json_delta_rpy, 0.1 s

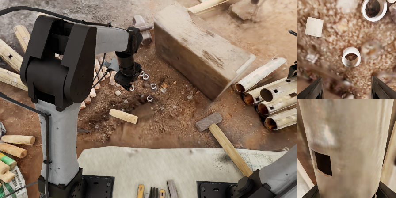R 372 -497 140, -1 -4 -100, -92 -39 2, 49. L 397 116 59, -2 1 -100, 90 -45 -3, 52. Camera 43 13 646, 44 3 -90, 5 -100 -2

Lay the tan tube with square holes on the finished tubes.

{"right": {"rotation": {"roll": 0.2, "pitch": 0.2, "yaw": 0.0}, "grip": 0.08}, "left": {"position": {"x": -0.3, "y": 0.3, "z": 0.0}, "grip": 0.54}}
